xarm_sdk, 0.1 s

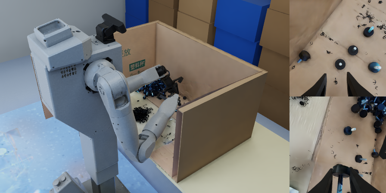R 565 18 81, 39 60 -70, 76 22 61, 24. L 686 85 84, 35 -50 -79, -82 -57 0, 29. Camera -571 -1246 1305, 49 67 -56, 81 -59 0
right.set_servo_cartesian([565.5, 17.6, 81.5, 138.7, -21.8, 124.0])
right.set_gripper_position(224)
left.set_servo_cartesian([686.2, 85.0, 83.8, 180.0, -37.4, -55.2])
left.set_gripper_position(275)

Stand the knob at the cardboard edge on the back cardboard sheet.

right.set_servo_cartesian([581.5, -7.4, 78.9, 145.5, -8.0, 129.3])
right.set_gripper_position(118)
left.set_servo_cartesian([686.3, 85.0, 83.7, 180.0, -37.4, -55.2])
left.set_gripper_position(283)
